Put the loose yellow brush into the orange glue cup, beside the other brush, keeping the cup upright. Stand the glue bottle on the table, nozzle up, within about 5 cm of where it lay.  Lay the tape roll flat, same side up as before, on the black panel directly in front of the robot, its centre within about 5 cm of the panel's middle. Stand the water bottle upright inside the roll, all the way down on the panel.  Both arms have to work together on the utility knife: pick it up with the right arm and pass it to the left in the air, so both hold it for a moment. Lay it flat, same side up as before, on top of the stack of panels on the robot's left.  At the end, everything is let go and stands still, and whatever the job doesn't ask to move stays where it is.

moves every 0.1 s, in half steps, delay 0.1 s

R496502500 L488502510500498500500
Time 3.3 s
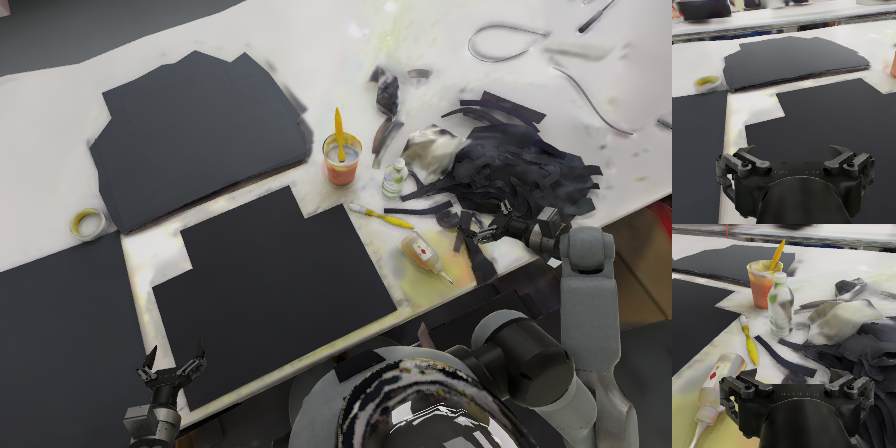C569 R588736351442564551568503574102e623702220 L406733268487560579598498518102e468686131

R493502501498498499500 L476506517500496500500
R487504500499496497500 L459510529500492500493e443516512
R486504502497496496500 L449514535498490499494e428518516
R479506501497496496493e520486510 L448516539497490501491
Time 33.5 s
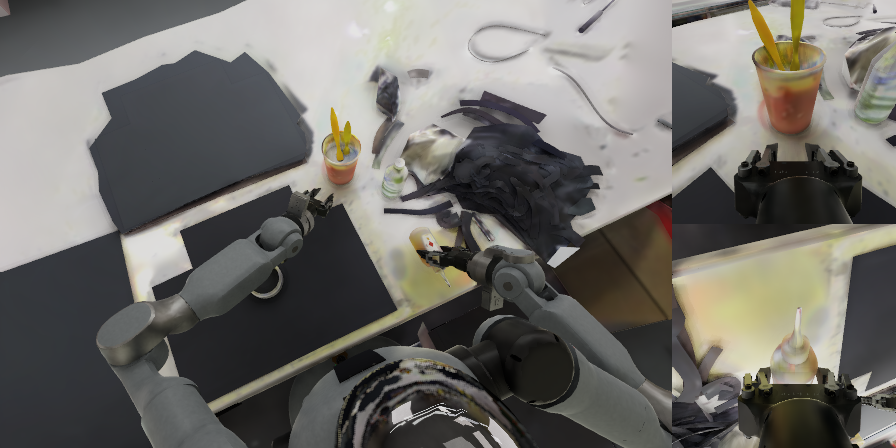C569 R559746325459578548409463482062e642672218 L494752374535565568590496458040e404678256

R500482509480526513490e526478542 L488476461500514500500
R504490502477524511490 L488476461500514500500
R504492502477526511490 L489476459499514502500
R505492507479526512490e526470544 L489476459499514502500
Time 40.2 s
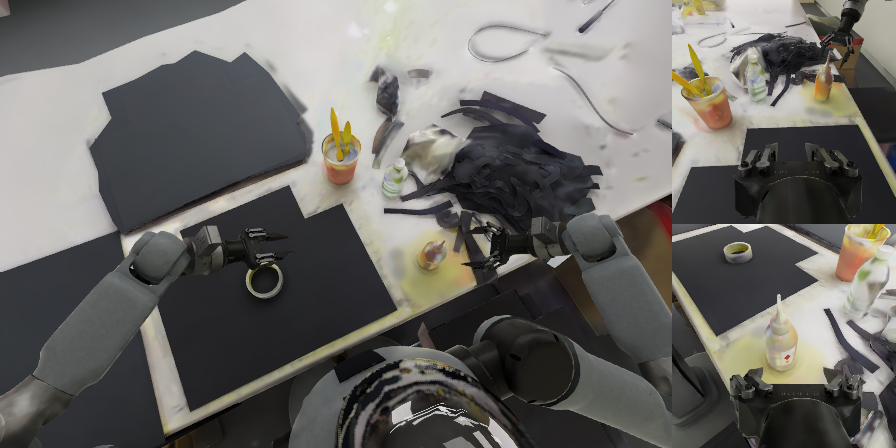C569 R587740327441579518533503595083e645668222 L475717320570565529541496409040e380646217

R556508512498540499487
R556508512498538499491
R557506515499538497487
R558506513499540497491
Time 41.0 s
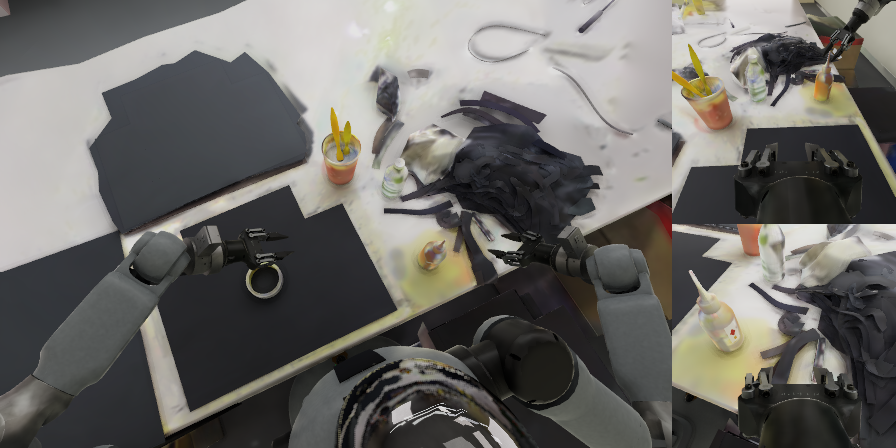C569 R612744332462582544578502563055e635673206 L475717320570565529541496409040e380646217

R530506512500522500494e496492489
R514518509497514501493
R510524516498514499494
R507524517500514500495
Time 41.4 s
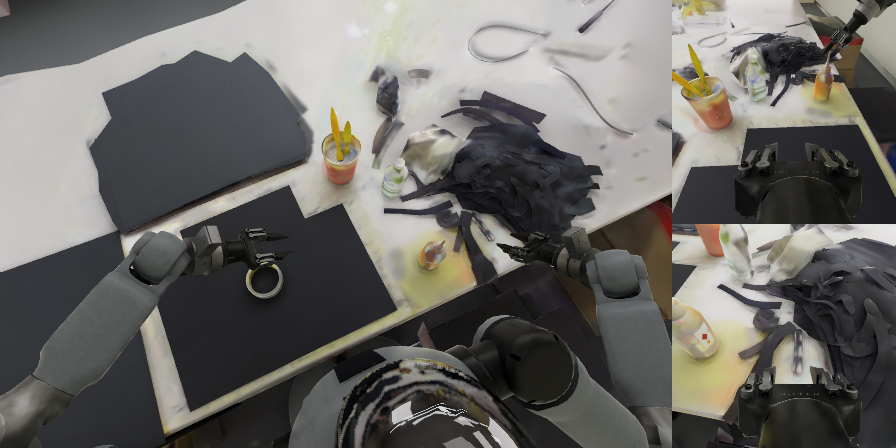C569 R618747336470582549586501551046e634673205 L475717320570565529541496409040e380646217

R507520512499510502500e509492509
R505516507499506502500e518476509
R503516504
R496516503
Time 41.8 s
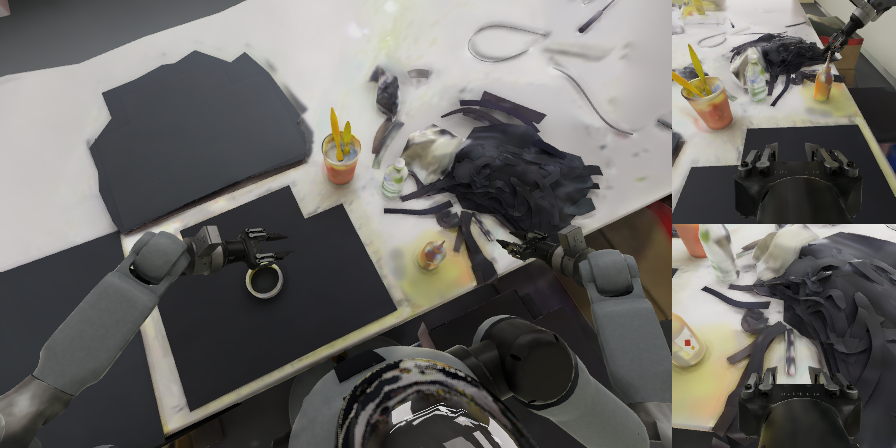C569 R619750338472582550588502547045e635673206 L475717320570565529541496409040e380646217

R495512506
R497510507e518476513
R497510507e522468515
R497516501
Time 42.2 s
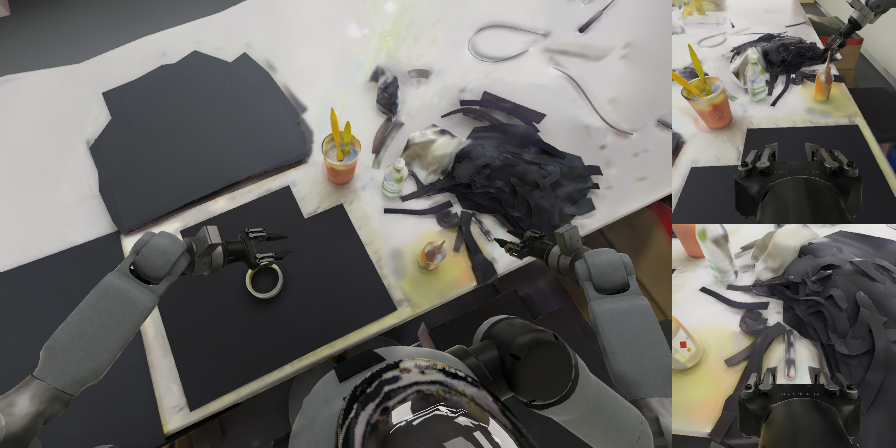C569 R618751339472582551589502547045e637672208 L475717320570565529541496409040e380646217

R497512501
R498506499
Re509484504
Re509484504
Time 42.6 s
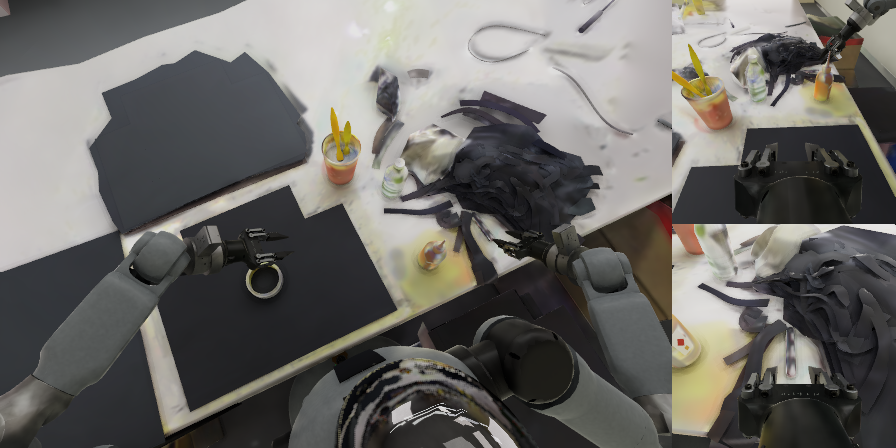C569 R618752340472582551589502546045e638670209 L475717320570565529541496409040e380646217

R499504497
hold
hold
hold
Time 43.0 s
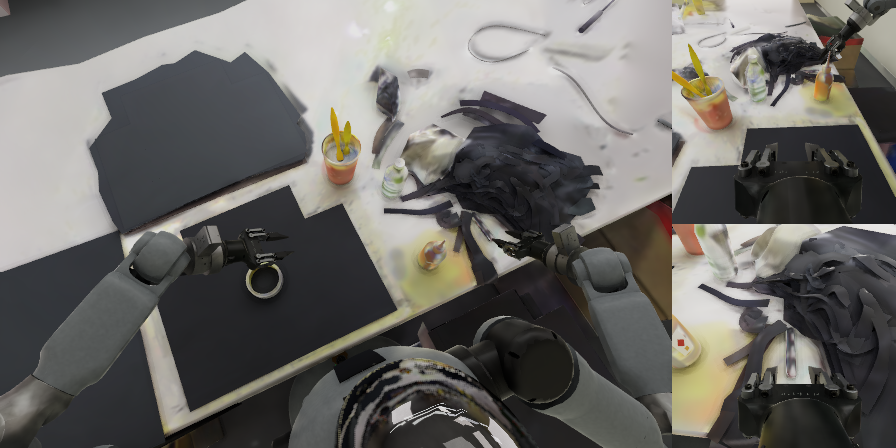C569 R618753339472582550588502547045e639669210 L475717320570565529541496409040e380646217

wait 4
R496510509
R490522515
R485528522500500500493
R488528521500500500493e521492535
R489524517500500500495e524482534
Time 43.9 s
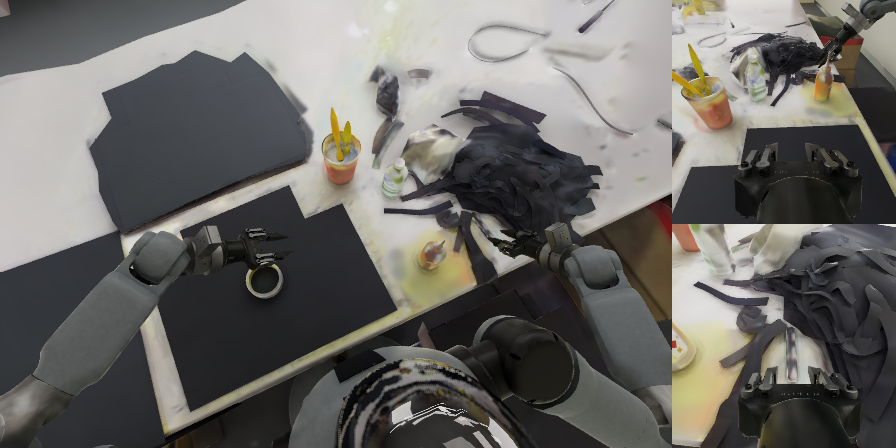C569 R616757343472581551589502546039e641670214 L475717320570565529541496409040e380646217

R493524510
R495518506
R496510509
R496508509e515484520
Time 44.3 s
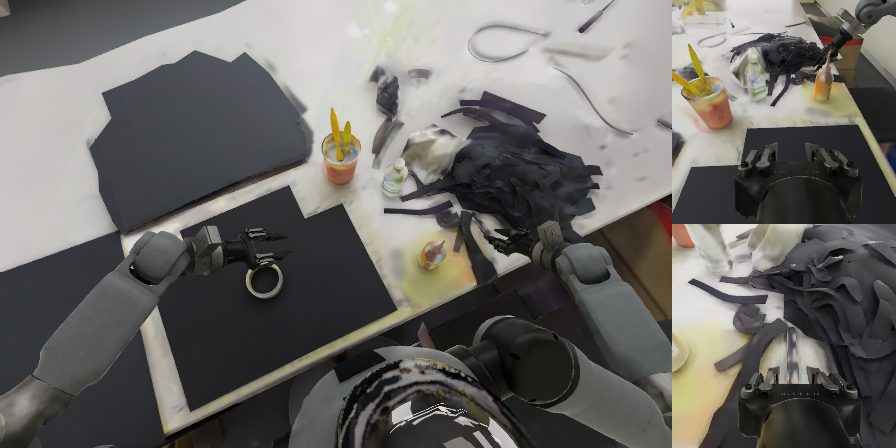C569 R615761345472582550589502546038e643668218 L475717320570565529541496409040e380646217

R496508509e517478524
R496512503
R496510503
R497508507
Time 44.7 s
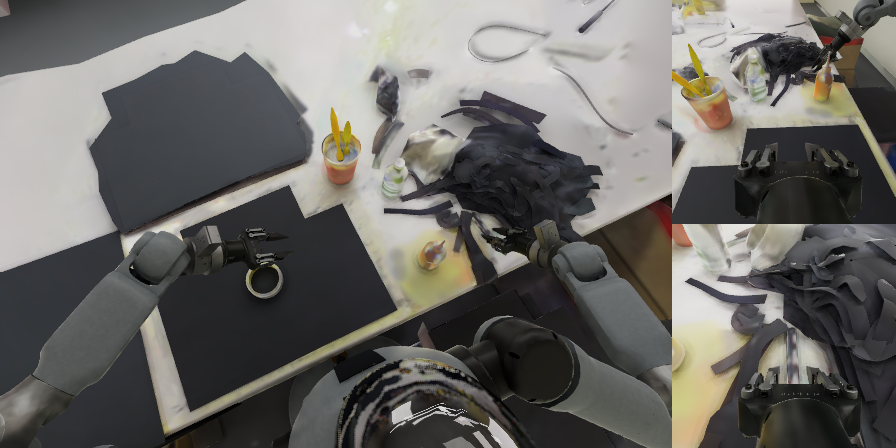C569 R614763346472582550589502546038e645666221 L475717320570565529541496409040e380646217

R497504507e511486519
R498500504500498500461e509484513
R501502498498498499461
R502500501500500500472
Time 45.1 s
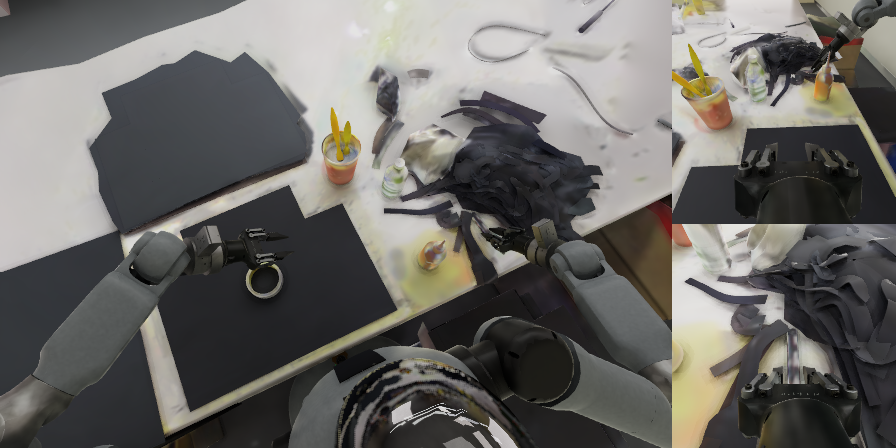C569 R613764347471582550588502547017e646665223 L475717320570565529541496409040e380646217

R502500501501500498483
R502500501501500498483
R500500500500500500483
hold
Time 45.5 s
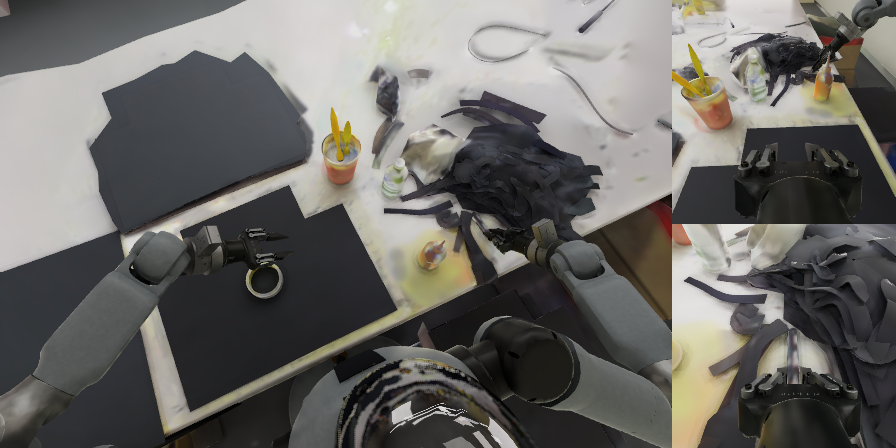C569 R614764347472582550588502547018e646664222 L475717320570565529541496409040e380646217

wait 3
R502484496
R503470493
R502446492502496501490
R496432489e504452487
R484430492500490504490e509446495
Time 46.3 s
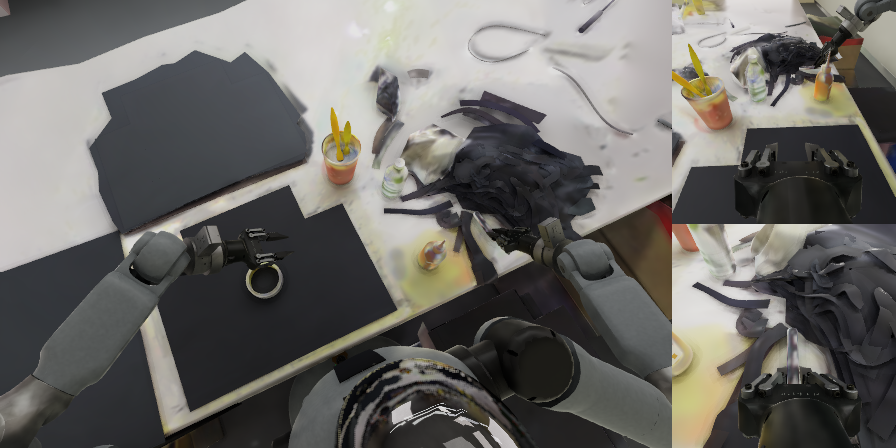C569 R614755345470582549588503548018e646660221 L475717320570565529541496409040e380646217

R470434492499482506490
R456442499500476509490
R445450502499472511490
R437462507498470513490e520474550
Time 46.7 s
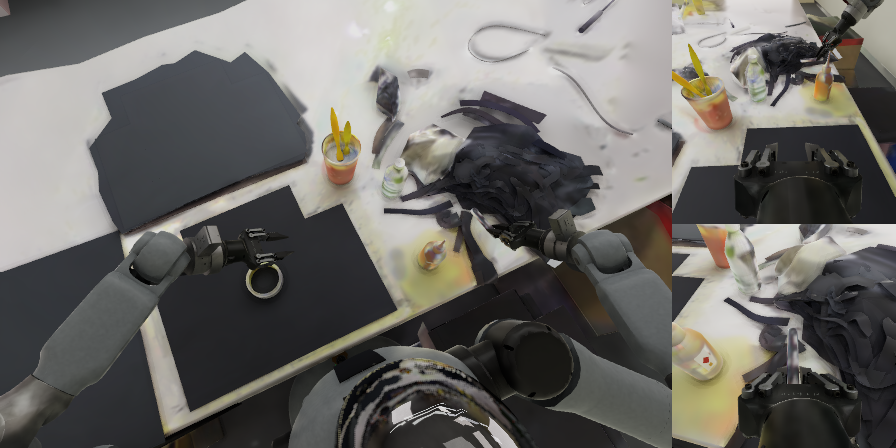C569 R605744343457580542578510561018e649653223 L475717320570565529541496409040e380646217

R437470510500468513490e520480559
R437478507498468513490
R437478510498468513490
R432474511500468513490
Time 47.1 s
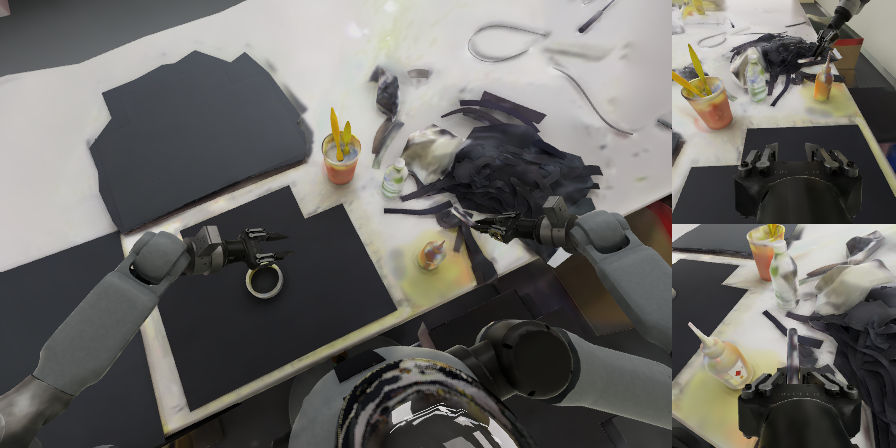C569 R590739344441576529561518577018e652651235 L475717320570565529541496409040e380646217

R432476511500468513490
R433480505499470511490
R434482503500470509490
R429482499500472509490
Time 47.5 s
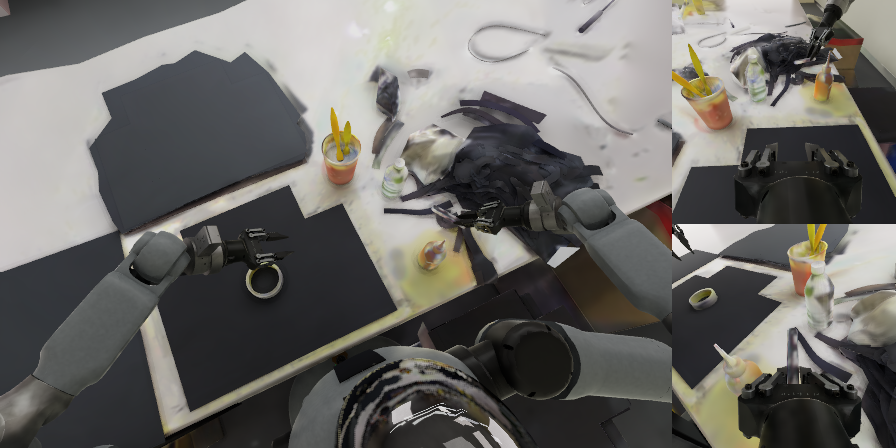C569 R576734345431570515541522588018e654650248 L475717320570565529541496409040e380646217

R430482497501472507490
R429484495502472505490
R427486494503474504490
R427486489504476502490
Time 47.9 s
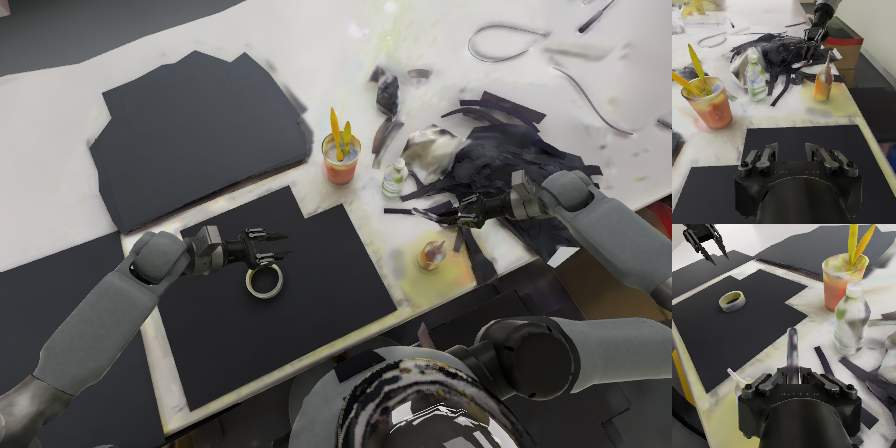C569 R562731344427568502524522595018e654649261 L475717320570565529541496409040e380646217

R427486487504474502490
R427486487504474500490
R427488485504476500490
R426490482505478498490
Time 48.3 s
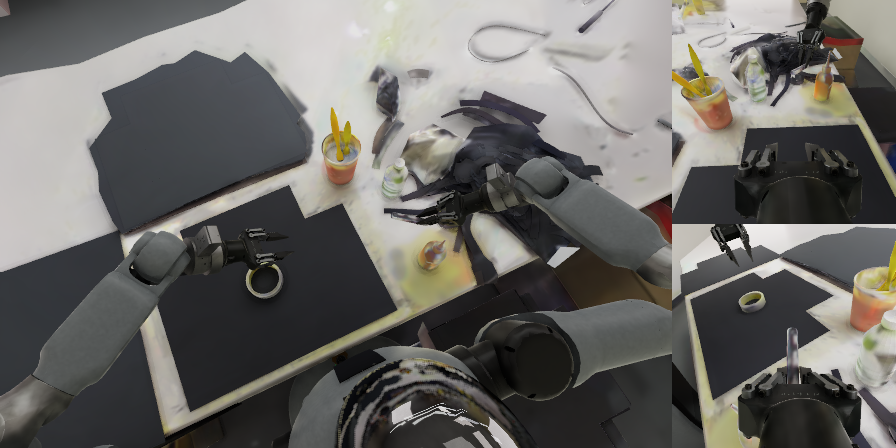C569 R548729341427568492507520598018e652647274 L475717320570565529541496409040e380646217

R426490482505478498490
R426490479505478498490
R427492480506478496490
R428492478506478496490
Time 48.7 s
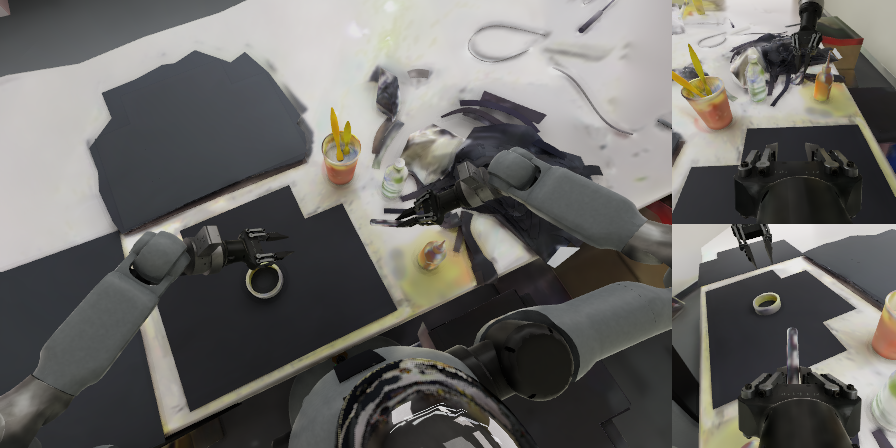C569 R533727338430570484493516599018e648645286 L475717320570565529541496409040e380646217

R428492478509480495490
R428492478509482495490
R427490476509480495490
R427490476507480495490 L504498497
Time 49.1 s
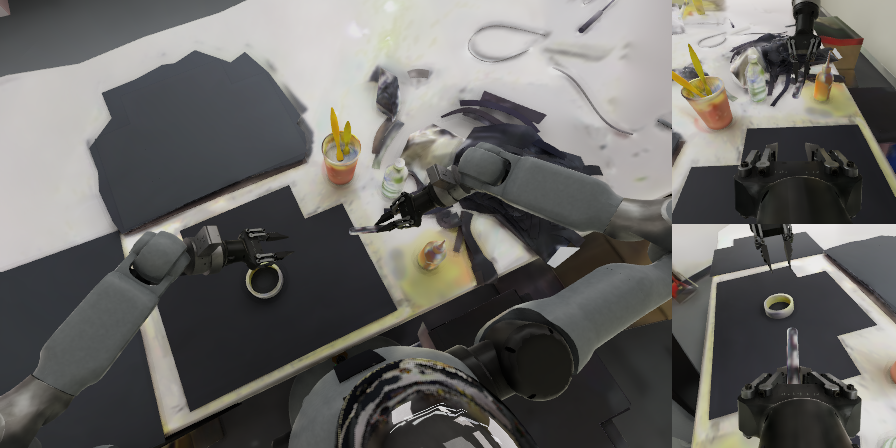C569 R520726333436574479481511598018e641641298 L475717320570565529541496409040e380646217

R427490476508480493490 L507498495499498502500
R429492477510482494490 L512498490
R434492477509482495490 L517496488499498502500
R455494483506488496490e463476540 L513496491
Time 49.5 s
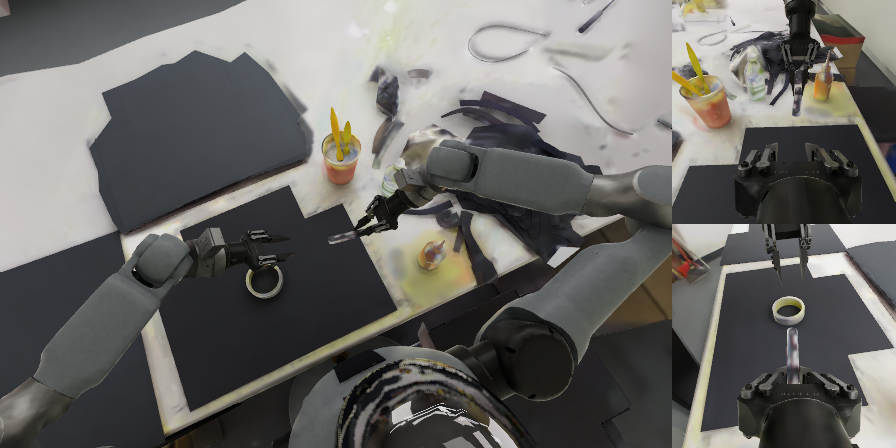C569 R506725329442578476470507595018e633638310 L476717319569566530542496410040e380646217

R464496487505492498490e466478533 L512496493499500502500
R466498488504492495490 L510496494
R467498486504490495490 L510496494499498502500
R471496490504492497490 L509496495
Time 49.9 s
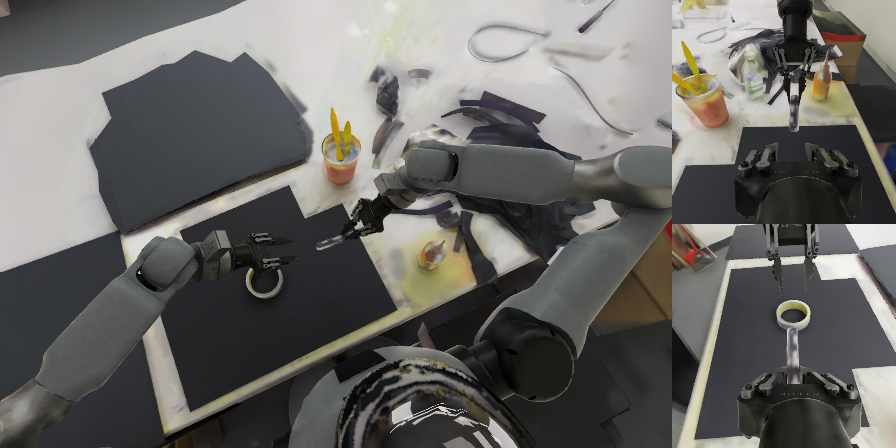C569 R500725326446580475464505593018e626634317 L478717317568567530543496410040e380645216

R478496494 L506496496
R482496496503496499490 L504496497
R485498495 L504496497
R484498497 L503496499
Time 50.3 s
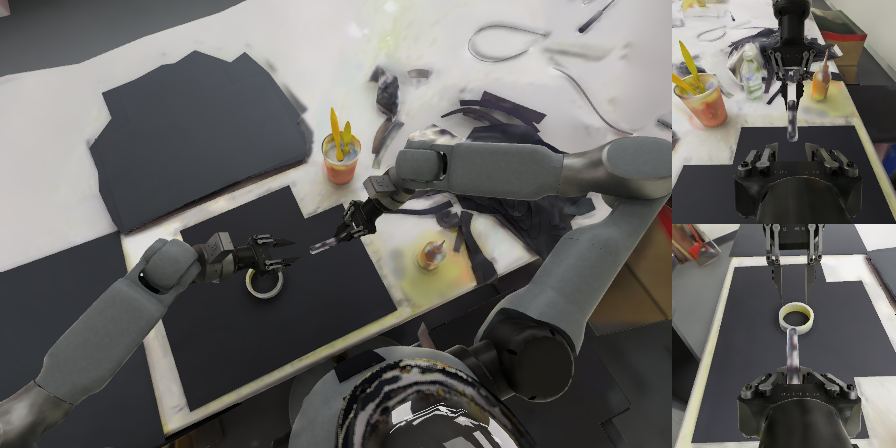C569 R496725325447581475462504592018e622633320 L479717316568567530543496410040e380645216

R486498497502498501490 L503496499
R487498496503496499490 L503498499
R487498496 L503498499499498502500
R487498498 L503498499
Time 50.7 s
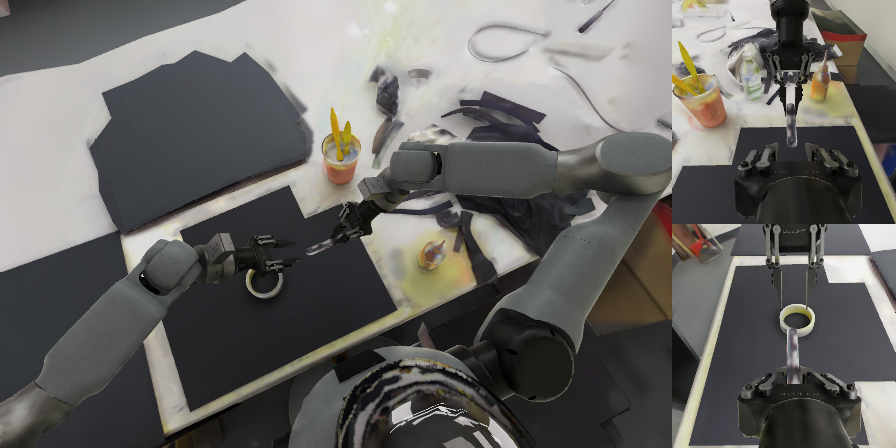C569 R494725324449582475460503592018e620632321 L479717316567568530544496410040e380645216

R493498501 L504496500
R496498500
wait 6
L511508505
L520518510
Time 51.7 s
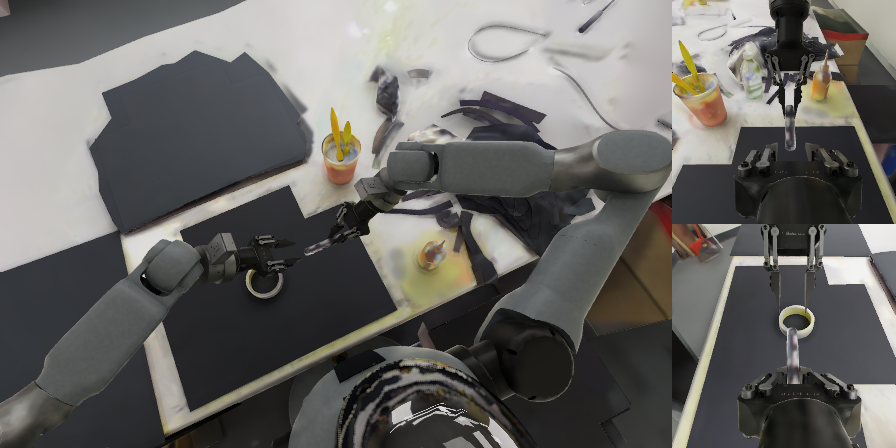C569 R493724325448582475460503592018e619632322 L481717317567568530544497410040e380645217

L527528509
L522530509
L521524508
L516520508499500497500
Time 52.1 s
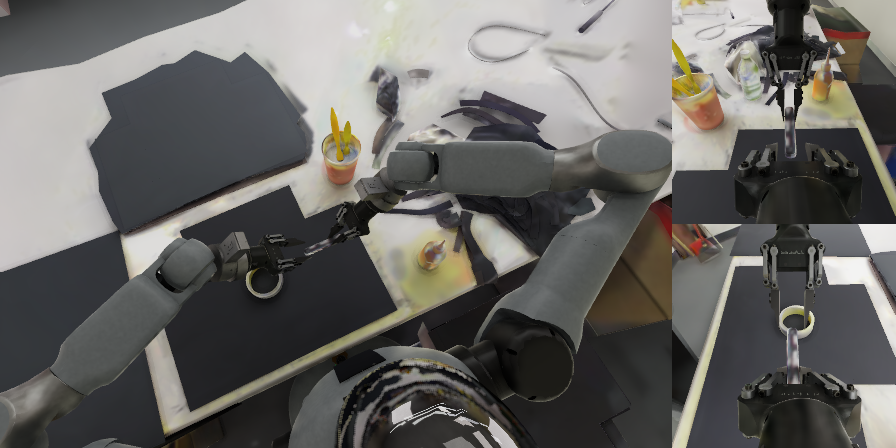C569 R493724325448582475460503592018e619632322 L486721318567568530544496410040e381647222

L511516505
L506516505
L506512505
L507512503
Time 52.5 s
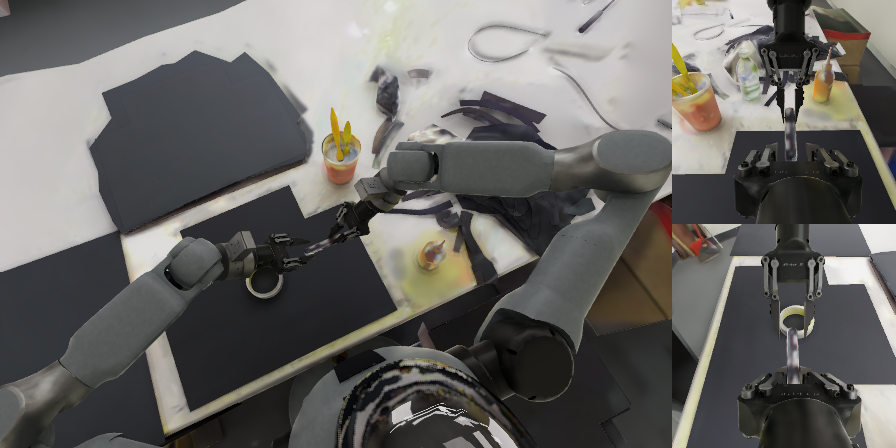C569 R493724325448582475460503592018e619632322 L488723319568567530544496410040e382648224

L507512503
L507512503
L505512503
L502508501498500499460
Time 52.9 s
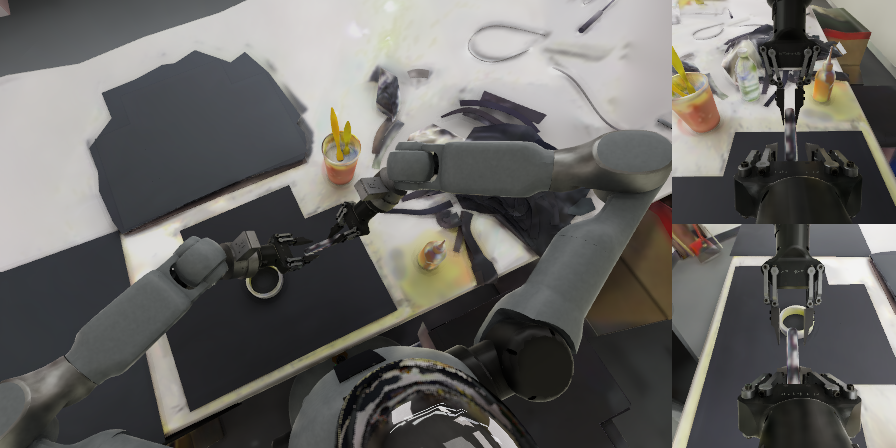C569 R493724325448582475460503592018e619632322 L490725320568567530544496410040e382649226

L500506500498500499460
L499504502500500500471
L500504500500500500483
L500504500500500500483
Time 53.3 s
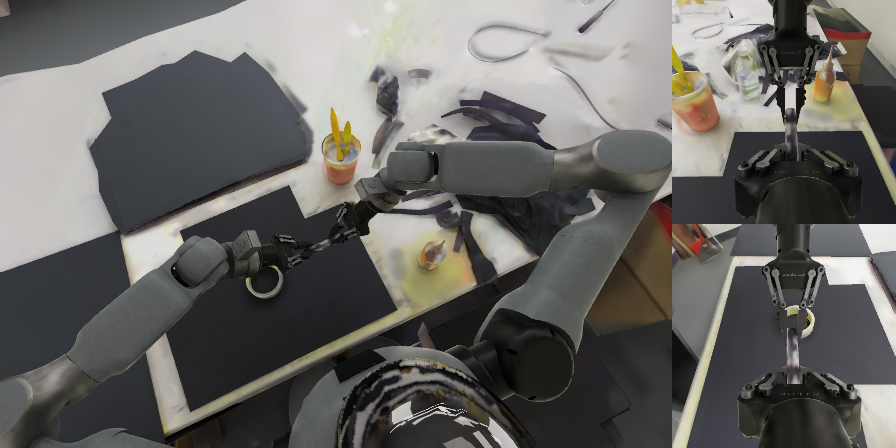C569 R493724325448582475460503592018e619632322 L490725320568567530544496410018e382649227

L500504500500500500483
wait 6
R500500500500498500521
R500500500500498500521
R500500500500500500518
R502500501501500498506 L499494502
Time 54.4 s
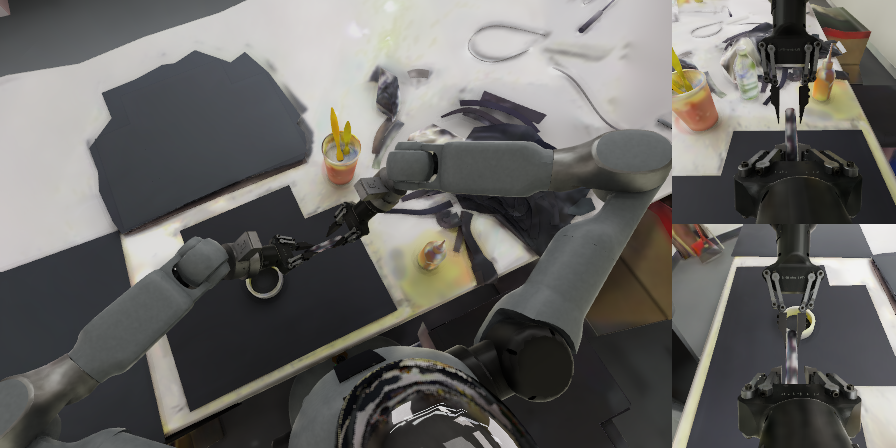C569 R493724324448582475459503591036e619632322 L490726320568568529544495410018e382650227

L499494502
L499496502
L499496502
R506498501 L485492495
R512494503 L472488489
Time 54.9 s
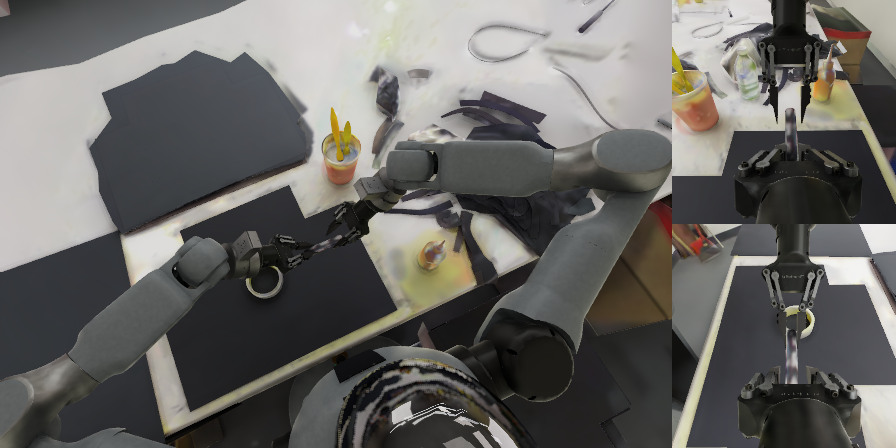C569 R494724324449582475459503591037e620632322 L489725320568568529544495410018e382649225

R521488512500502500506 L454486480
R526484515500502500506 L444486473
R532484518500500500508 L435492473500496500490
R534484521500500500505 L435496473500494500490
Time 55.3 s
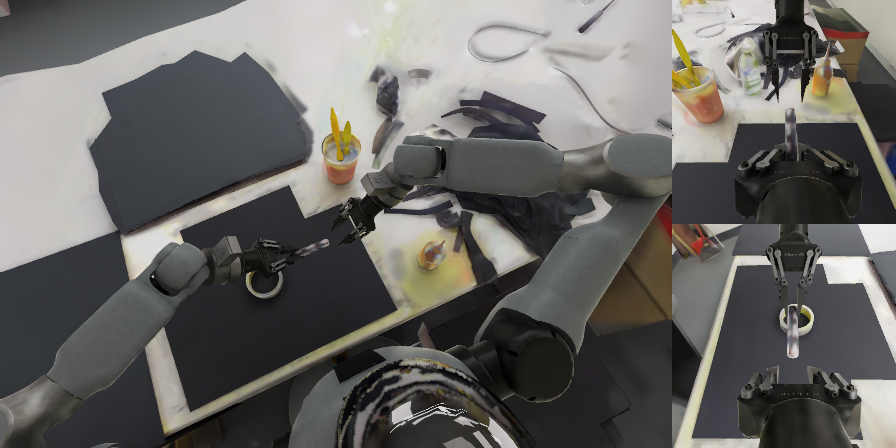C569 R498721326449582474459503591043e623632319 L478723316567567531545496411018e380647215

R535488528502502501507 L436504471500492500490
R534490530502502501505 L435508473500490500490e500508431
R533494532501502498507 L438514472500490500490e504510433
R533496534501504498505 L438514472500488500490
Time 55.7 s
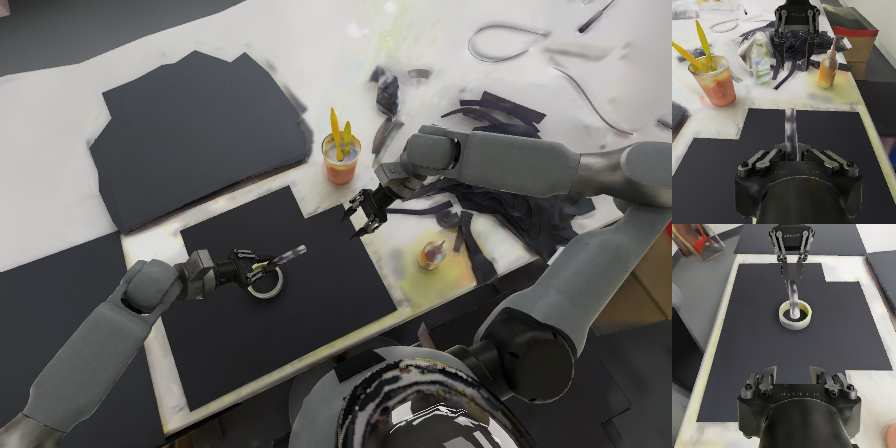C569 R505719331449582475459502591050e627632315 L464724311565567535551496414018e380647201

R532498535501504498506 L437514474498488499490
R532500535 L437514474498490499490
R531500537501502498506 L434518475500488500490
R532502535 L431520473499488502490
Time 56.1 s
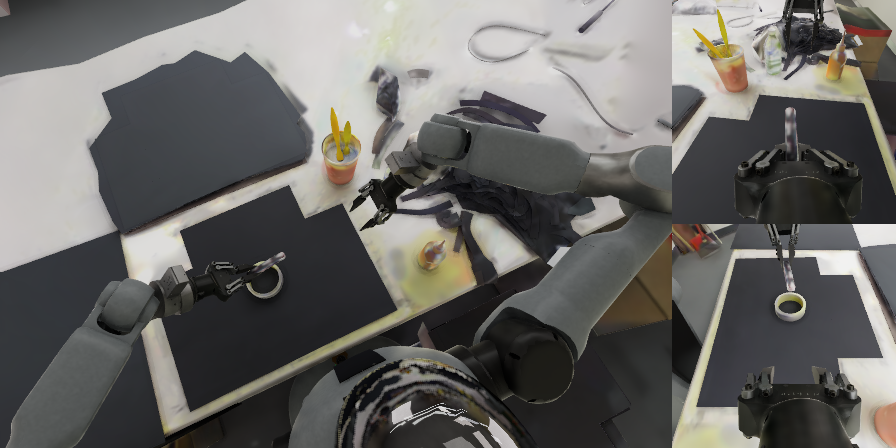C569 R511718338450583476460502592056e629632313 L451726306562567541558496419018e382646190

R532502535501502498506 L433520472497488501490
R532502535 L433516474500488500490
R531502537501504498506 L433518474500488500490
R533502536 L431520473498488499490
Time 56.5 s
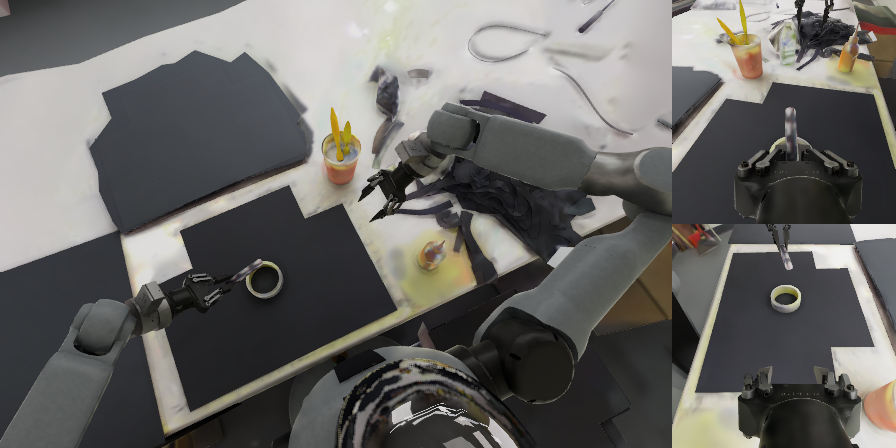C569 R517718344450584477461502592062e630632312 L438729301558567546564496424018e384645180

R532502535501502498506 L433518474498488499490
R532502535 L428520474499486502490
R532502535501504498506 L433518474500488500490
R533502536501504498505 L432518471500488500490
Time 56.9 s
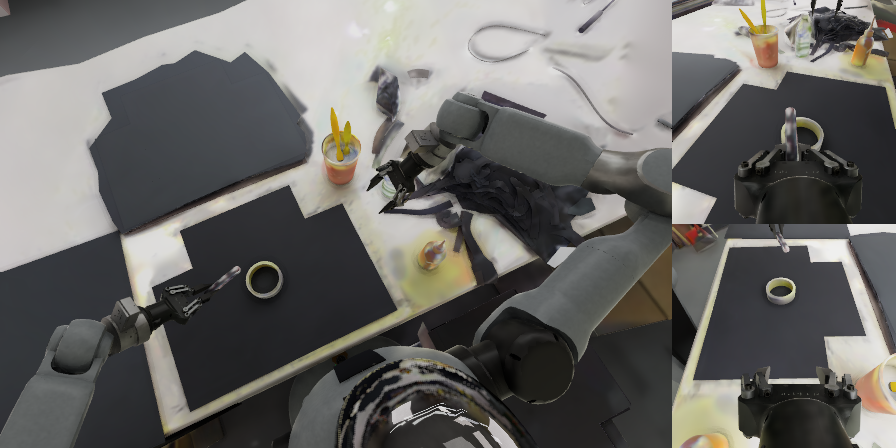C569 R522718351451584478462502593068e631632311 L424732297554567550571496429018e387644174

R533502536501502498506 L431518473498486499490
R533502536 L431518473498486499490
R532502535499504497506 L431518473500488500490
R532502535499504497505 L429518472499488502490
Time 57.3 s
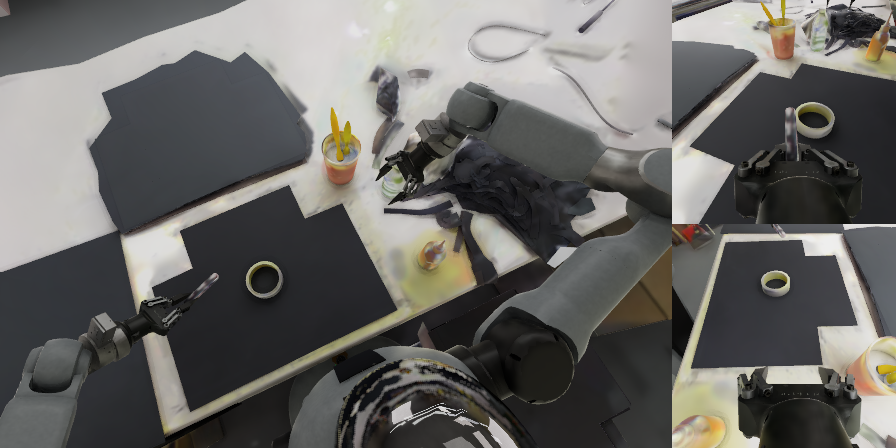C569 R529718357451585479463502593074e631632311 L411734292550567555576496436018e388642169

R532502535501502498506 L429518472497488501490e504484491
R532504535 L431518473498488499490e503482495
R533504534502502496506 L429518472500488500490
R533504534502502496505 L429518472500486500490
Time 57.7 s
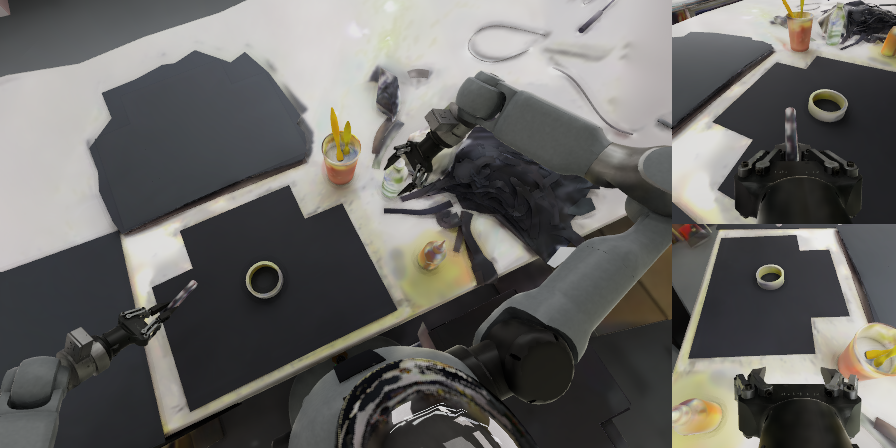C569 R534718364452585480464502593080e631632312 L397737287545567559581496442018e389640167

R533502534501502498506 L429516472498486499490
R532502535 L430518470497488501490
R534506535499504497506 L428518469499488502490
R533504534499504497505 L430518470500486500490
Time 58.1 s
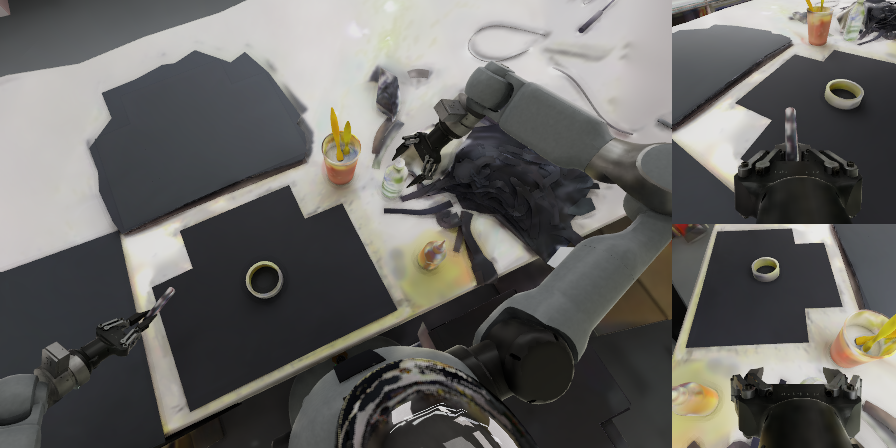C569 R540718370453586481465502594086e630632313 L384740283540567563586497449018e390640167

R533504534501502498506 L428520469498486499490
R531504533e487486509 L428518469498488499490
R533504532499502497506e486484511 L429518472499488502490
R534502535 L432520471499488502490
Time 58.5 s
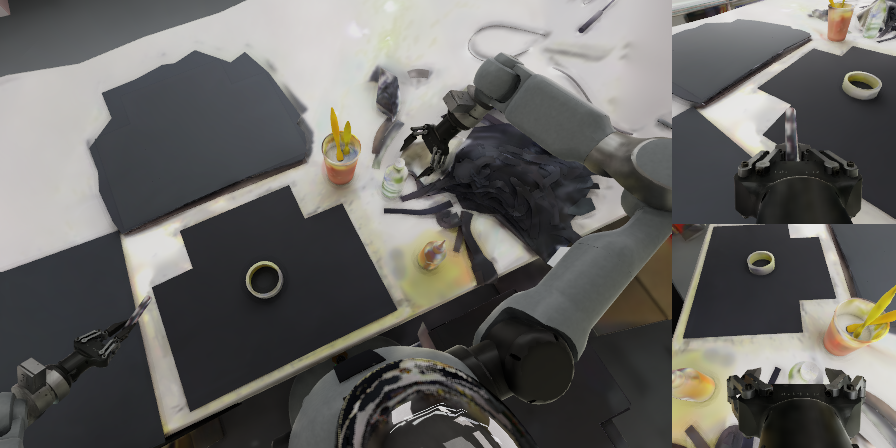C569 R546718376454586481466502594092e628631314 L369742278534567566590497457018e389640168

R532502535501504498506 L432520471498488499490
R532506535502504496505 L432520471498488499490
R522520528501502498506 L431524473499490502490
R512528521 L438526472499492502490
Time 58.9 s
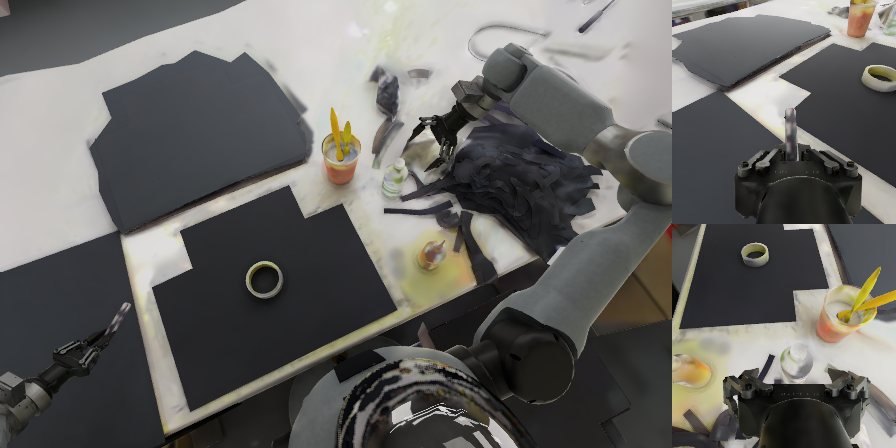C569 R551719383454587483467501594099e626630316 L356746273529567569593497464018e388641170

R505524512e485494513 L459520480
R500520504e487490509 L466518483
R497518501 L470520488498498499490
R496516498 L469522485
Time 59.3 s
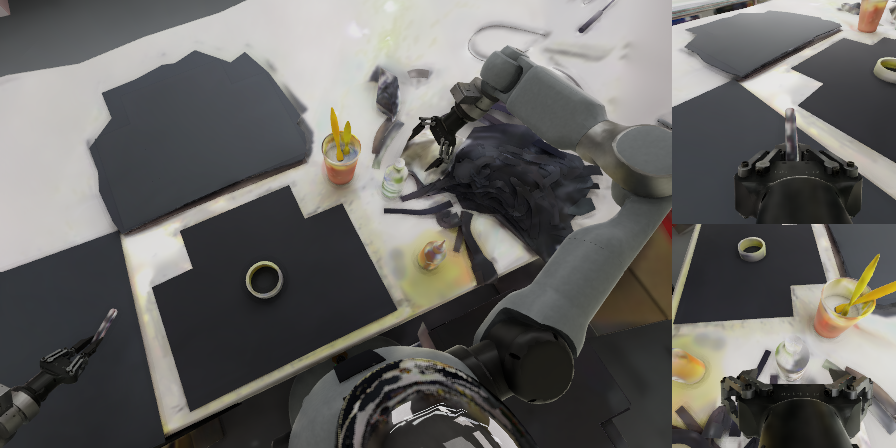C569 R552723384454587483467501594101e623629318 L349749270527567569594497467018e386643174

R495514497 L474518485
R495512497 L481512489
R495510497 L486512493
R496508498 L490512493
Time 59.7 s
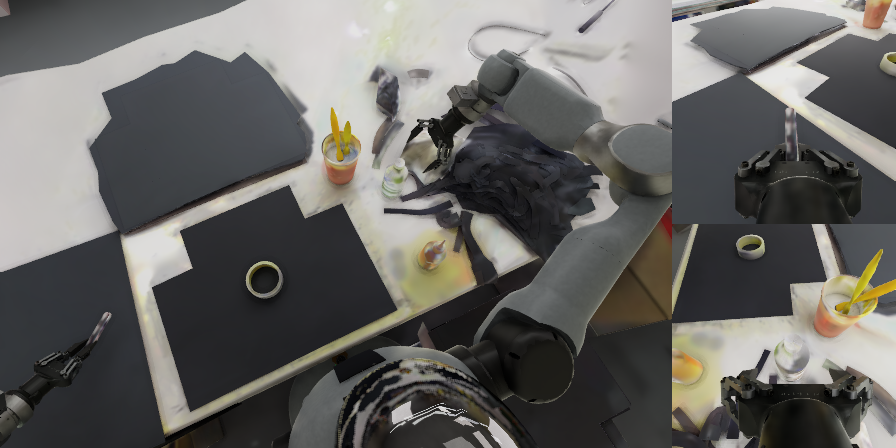C569 R551725384454587483467501594101e623630319 L344751268526567569594497467018e385645177

R497508496 L492512494
R497508496 L492510494
R497508496e492488503 L492510494
R499508497e491488505 L492510494
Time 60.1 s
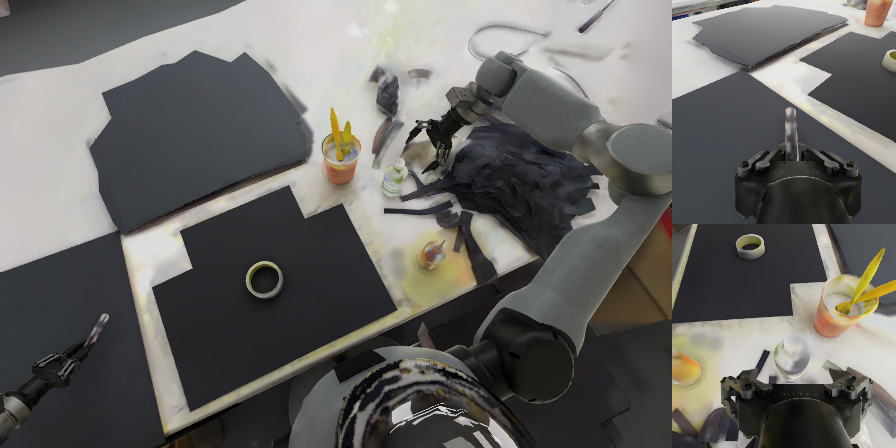C569 R550726384454587483467502595101e622629319 L343753268527567569594496467018e385646179

R501506498 L494508495
L497506496
L501504498
L504504497
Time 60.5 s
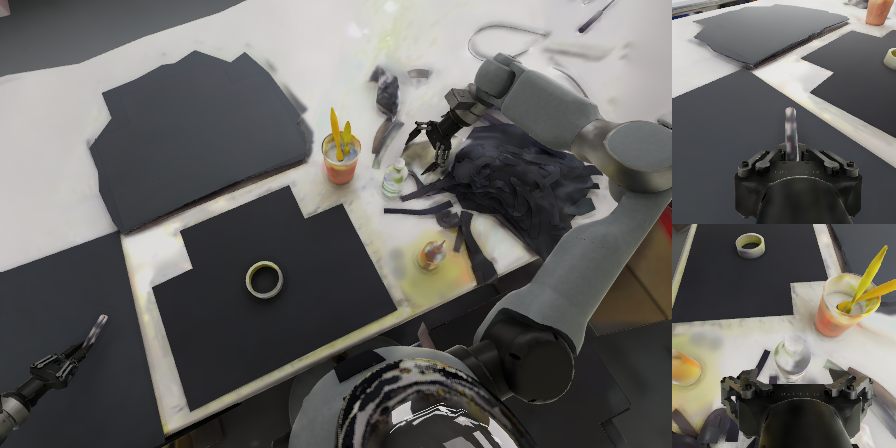C569 R550727384454587483467502594101e622628320 L341753267526568569594497467018e384647180

L504504497
L503504499
hold
hold
hold
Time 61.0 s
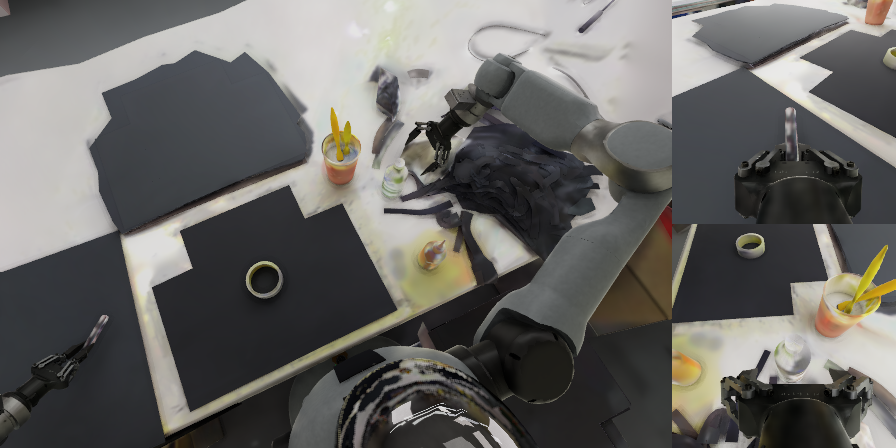C569 R550727384454587483467502594101e621628320 L342754267527568569594496467018e384647180

hold
R494510499501502498500 L499506497
R487520496 L501512498
R478538490498500499495 L501522498
R477548487498500499495 L499524502
R485536490 L498518499
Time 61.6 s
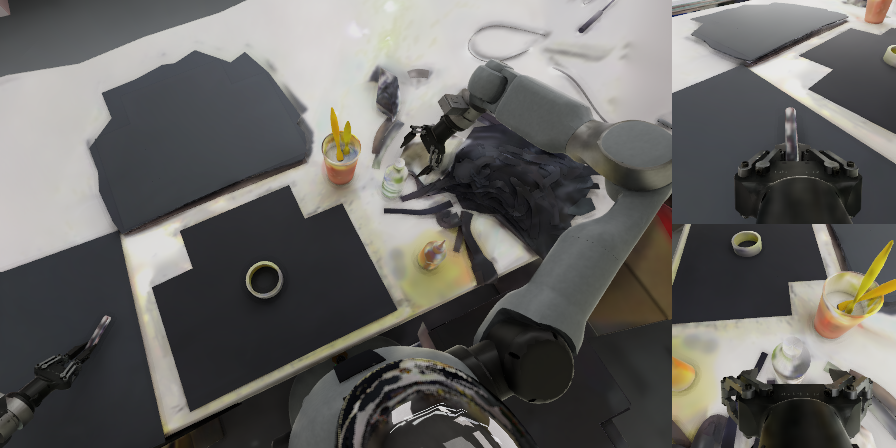C569 R546733383454587484468501595098e620629321 L342757267527567569594496467018e384648182

R488528492498498499494 L496514498
R487526496498500499495 L496514500502498501490
R487526496 L497516501
R491520496 L498514499
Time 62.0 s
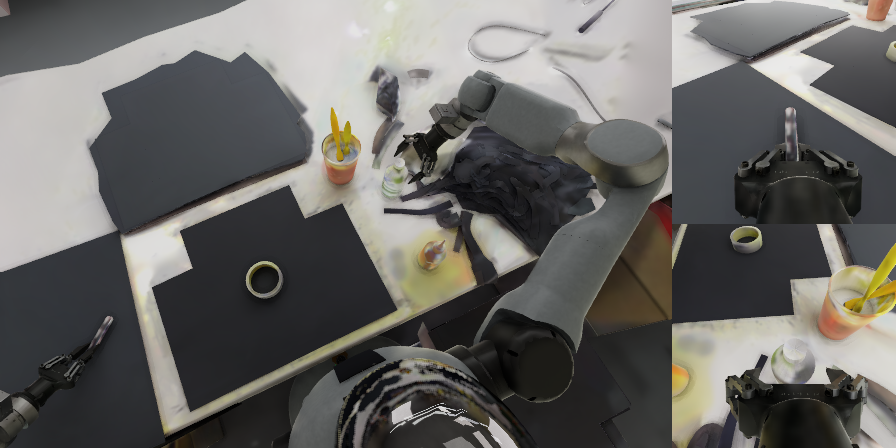C569 R543738382455587483468502595092e618631323 L342760267527567569594496467018e383650183

R493516497 L498510499
R493514497 L498506499
R493512497 L498506499
R495510497 L499506502
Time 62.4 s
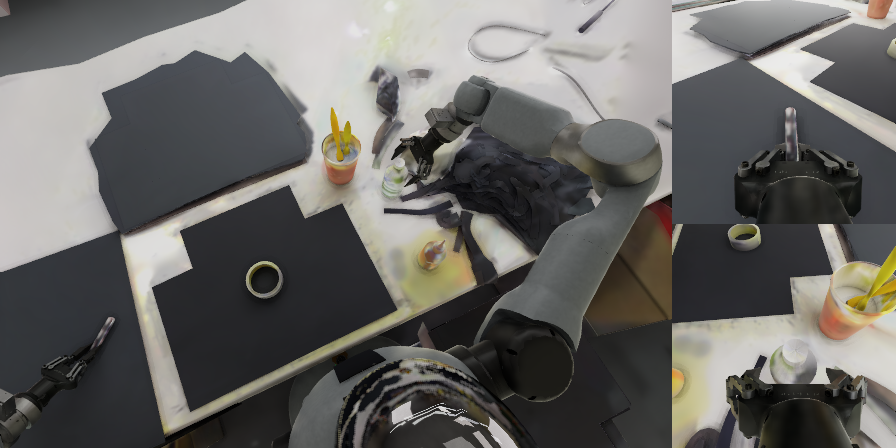C569 R541741381455587483468502595092e617632324 L342761267526567569594497467018e383651184

R495510497 L500506500
R495510497 L499504502
R495508497 L498504499
R496504498500500500460 L499502502500498500517
